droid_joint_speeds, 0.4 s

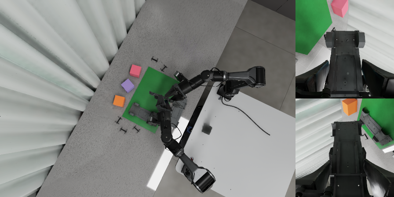R joints 26 76 -58 82 32 25, 327 -21 210, 53 79 -31, -50 1 -86, 67. L joints -23 86 -65 -88 35 -23, 353 -1 195, 49 -82 -30, 51 0 86, 67. Camera 364 188 1327, 6 -14 -99, -89 -45 1

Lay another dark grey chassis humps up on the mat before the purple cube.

[0.00, 0.00, -0.01, -0.02, -0.01, 0.02, 0.15, 0.01, 0.00, -0.01, 0.02, 0.04, -0.01, 0.41]
